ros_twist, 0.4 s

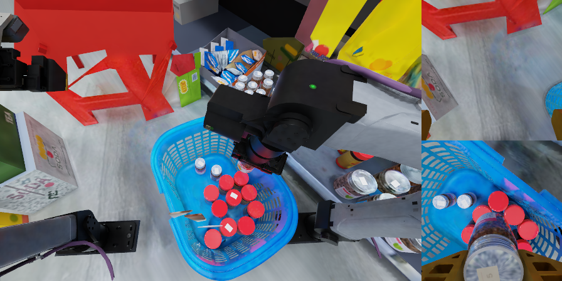R 150 -106 322, 24 -8 -97, -46 -89 -4, 35. L 277 351 435, 47 0 -88, -2 -100 -1, 93. Camera -13 8 694, 49 -4 -87, -4 -100 2

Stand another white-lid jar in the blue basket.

right_twist: {linear: {x: -0.074, y: -0.061, z: -0.161}, angular: {x: -0.01, y: 0.00, z: 0.18}}
right_gripper: {position: 0.000}
left_twist: {linear: {x: 0.000, y: 0.000, z: 0.000}, angular: {x: 0.00, y: 0.00, z: 0.00}}
left_gripper: {position: 0.093}
